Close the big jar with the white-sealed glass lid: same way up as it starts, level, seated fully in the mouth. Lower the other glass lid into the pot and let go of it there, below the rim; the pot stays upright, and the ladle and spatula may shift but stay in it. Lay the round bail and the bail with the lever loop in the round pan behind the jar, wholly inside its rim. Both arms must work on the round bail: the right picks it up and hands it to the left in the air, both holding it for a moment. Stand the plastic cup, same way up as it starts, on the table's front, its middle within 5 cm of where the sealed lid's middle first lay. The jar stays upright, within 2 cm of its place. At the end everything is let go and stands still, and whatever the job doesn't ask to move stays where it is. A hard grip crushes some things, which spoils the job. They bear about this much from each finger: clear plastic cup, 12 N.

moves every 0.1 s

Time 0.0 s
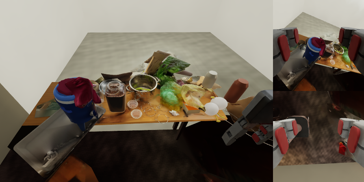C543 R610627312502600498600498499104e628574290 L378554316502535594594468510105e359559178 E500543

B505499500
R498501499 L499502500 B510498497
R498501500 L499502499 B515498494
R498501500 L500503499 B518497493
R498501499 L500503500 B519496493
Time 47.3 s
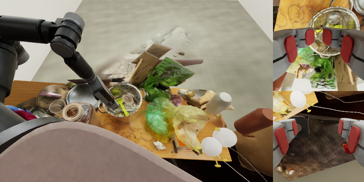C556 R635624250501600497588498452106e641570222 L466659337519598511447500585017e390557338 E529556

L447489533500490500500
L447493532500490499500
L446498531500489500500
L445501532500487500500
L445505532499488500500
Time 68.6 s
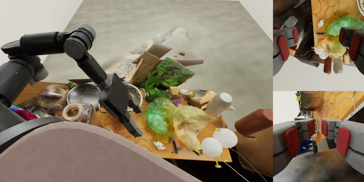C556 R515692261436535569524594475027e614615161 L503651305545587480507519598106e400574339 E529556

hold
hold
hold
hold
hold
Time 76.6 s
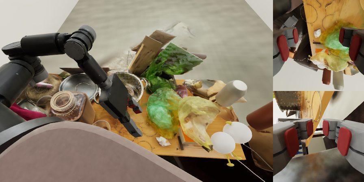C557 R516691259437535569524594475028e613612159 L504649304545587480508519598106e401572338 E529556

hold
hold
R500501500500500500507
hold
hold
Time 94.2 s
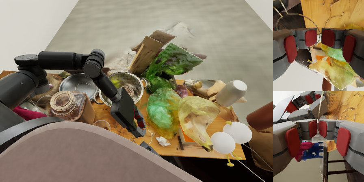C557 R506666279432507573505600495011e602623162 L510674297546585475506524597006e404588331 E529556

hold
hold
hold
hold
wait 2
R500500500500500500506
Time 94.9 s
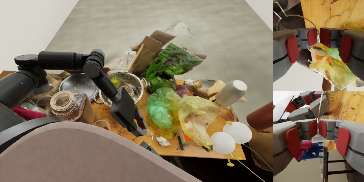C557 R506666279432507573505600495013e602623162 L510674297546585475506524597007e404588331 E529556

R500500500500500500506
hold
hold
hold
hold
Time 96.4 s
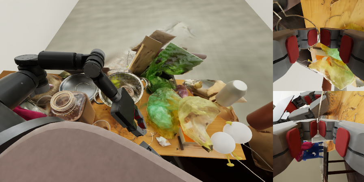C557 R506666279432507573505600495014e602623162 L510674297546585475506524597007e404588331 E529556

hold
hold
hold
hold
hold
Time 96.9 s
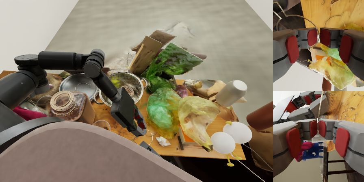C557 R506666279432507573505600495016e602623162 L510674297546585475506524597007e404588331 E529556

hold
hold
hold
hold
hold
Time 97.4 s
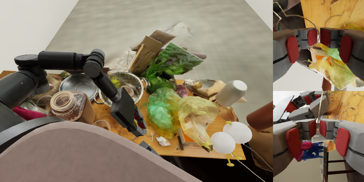C557 R506666279432507573505600495017e602623162 L510674297546585475506524597007e404588331 E529556

hold
hold
hold
hold
hold
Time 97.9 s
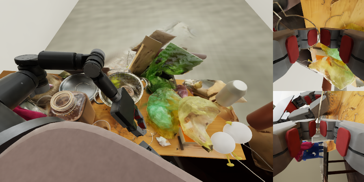C557 R506666279432507573505600495018e602623162 L510674297546585475506524597007e404588331 E529556

hold
hold
hold
hold
hold
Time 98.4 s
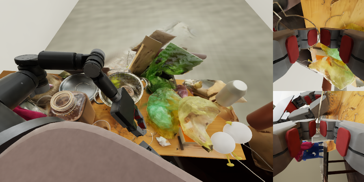C557 R506666279432507573505600495017e602623162 L510674297546585475506525597007e404588331 E529556

hold
hold
hold
hold
hold
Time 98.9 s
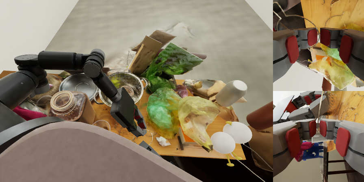C557 R506666279432507573505600495016e602623162 L510674297546585475506525597007e404588331 E529556

hold
R500500500500500500516
R500500500500500500517
R500500500500500500505
hold
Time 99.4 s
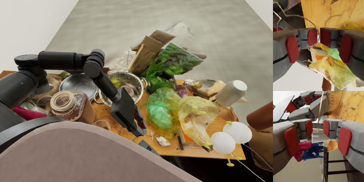C557 R506665279432507573505600495028e602623162 L510674297546585475506525597007e404588331 E529556

hold
R500500500500500500507
hold
hold
R500500500500500500507
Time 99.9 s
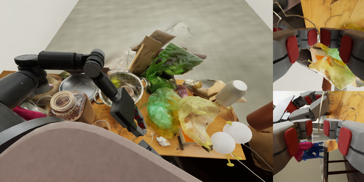C557 R506665279432507573505600495032e602623162 L510674297546585475506525597007e404588331 E529556

hold
hold
R500500500500500500508
hold
hold
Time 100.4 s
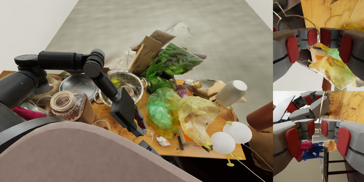C557 R506665279432507573505600495028e602623162 L510674297546585475506525597007e404588331 E529556

R500501500500500500507
hold
hold
R500500500500500500508
hold
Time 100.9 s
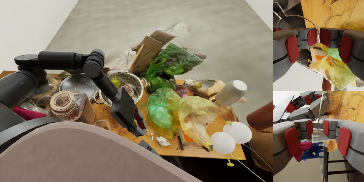C557 R506665279432507573505600495027e602623162 L510674297546585475506525597007e404588331 E529556

hold
R500500500500500500507
hold
hold
R500500500500500500508
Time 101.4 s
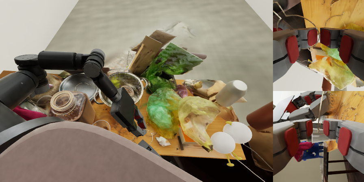C557 R506665279432507573505600495032e602623162 L510674297546585475506525597007e404588331 E529556

hold
hold
R500500500500500500507
hold
hold
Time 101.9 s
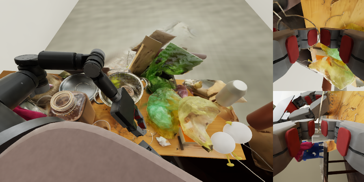C557 R506665279432507573505600495028e602623162 L510674297546585475506525597007e404588331 E529556

R500500500500500500508
hold
hold
R500500500500500500507
hold
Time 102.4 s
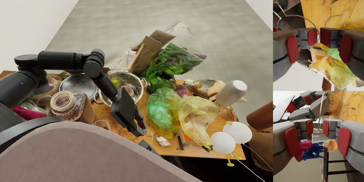C557 R506665279432507573505600495027e602623162 L510674297546585475506525597007e404588331 E529556

hold
R500501500500500500508
hold
hold
R500500500500500500507
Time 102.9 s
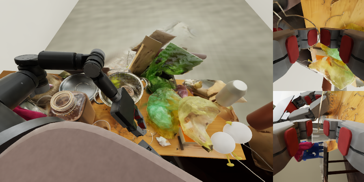C557 R506666279432507573505600495031e602623162 L510674297546585475506525597007e404588331 E529556

hold
hold
R500500500500500500508
hold
hold
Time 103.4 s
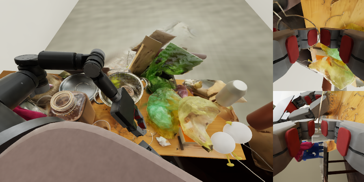C557 R506666279432507573505600495028e602623162 L510674297546585475506525597007e404588331 E529556

R500500500500500500510
hold
hold
R500500500500500500508
hold
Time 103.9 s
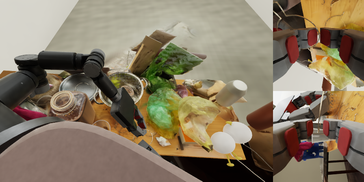C557 R506665279432507573505600495029e603623162 L510674297546585475506525597007e404588331 E529556

hold
R501500500500500500507
R501501500
R500501500
R500500500500500500507
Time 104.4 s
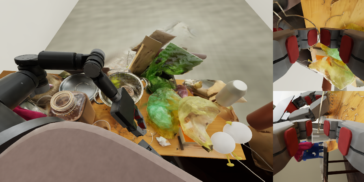C557 R506665279432507573505600495031e603623162 L510674297546585475506525597007e404588331 E529556

hold
hold
R500500500500500500505
hold
hold
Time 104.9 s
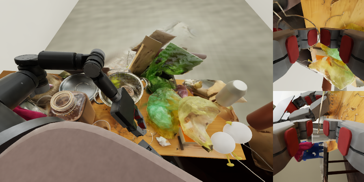C557 R506665279432507573505600495033e603623162 L510674297546585475506525597007e404588331 E529556

hold
hold
R500500500500500500505
hold
hold
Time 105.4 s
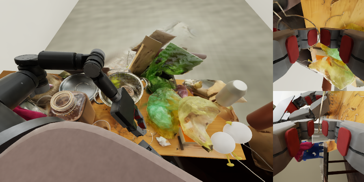C557 R506665279432507573505600495030e603623162 L510674297546585475506525597007e404588331 E529556

R500501500500500500505
hold
hold
R500500500500500500506
hold
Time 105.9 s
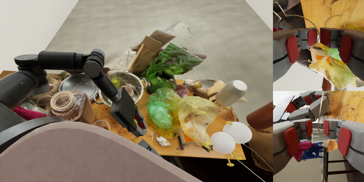C557 R506665279432507573505600495029e603623162 L510674297546585475506525597007e404588331 E529556

hold
R500501500500500500508
hold
hold
R500500500500500500509
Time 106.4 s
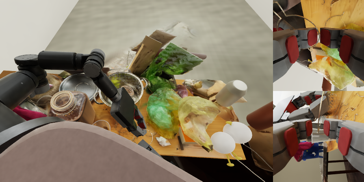C557 R506666279432507573505600495033e603623162 L510674297546585475506525597007e404588331 E529556

hold
hold
R500500500500500500507
hold
hold
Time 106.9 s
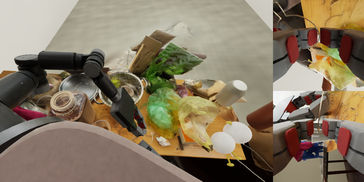C557 R506666279432507573505600495031e603623162 L510674297546585475506525597007e404588331 E529556

R500500500500500500507
hold
hold
R500500500500500500507
hold
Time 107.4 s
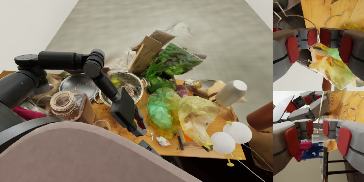C557 R506666279432507573505600495028e603622161 L510674297546585475506525597007e404588331 E529556

R506499494
R512499487500500500509
R517500483499500500505
R519500483499500500506e508491482
R530500481500500500524e514488482
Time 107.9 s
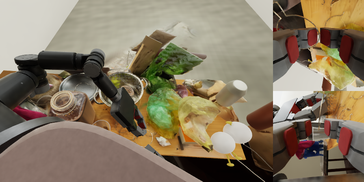C557 R514664272432507573504600495046e608619156 L510674297546585475506525597007e404588331 E529556

R540500479500500499525
R544500478500500499532
R545500478500500500524
R534502483500500500519
R523502489500500499510
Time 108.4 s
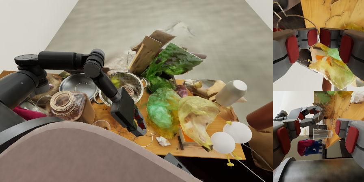C557 R534664262432507573505600495095e620611151 L510674297546585475506525597007e404588331 E529556

R511501495
R503501498
hold
R500500500499500500506
hold
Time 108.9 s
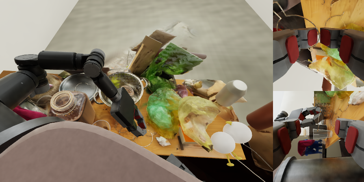C557 R536664262433507573505600495095e622610150 L510674297546585475506525597007e404588331 E529556

hold
hold
hold
R500501500500500500505
hold
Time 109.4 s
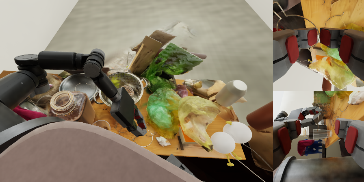C557 R536664261432508573505600494095e622610150 L510674297546585475506525597007e404588331 E529556

R500500500500500500505
hold
hold
hold
hold
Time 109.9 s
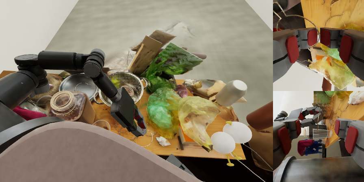C557 R536664261432507573505600495095e622610150 L510674297546585475506525597007e404588331 E529556

R500500500500500500505
hold
hold
hold
hold
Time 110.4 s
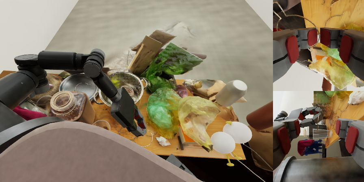C557 R536664261432507573505600495095e622610150 L510674297546585475506525597007e404588331 E529556

hold
hold
R501500500500500500506
R501500500
hold
